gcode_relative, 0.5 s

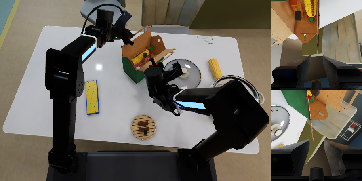R 393 -130 272, 88 -22 -43, 48 39 78, 28. L 576 -1 289, 51 -64 -58, 78 63 -1, 29. Camera -3 -4 912, 40 -2 -92, -4 -100 0

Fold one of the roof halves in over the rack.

T1 G91 G1 X-0.3 Y-0.3 Z-0.6 A0.1 B0.1 C0.0 S27.5
T2 G91 G1 X0.0 Y-0.2 Z0.1 A0.3 B0.2 C-0.1 S28.4
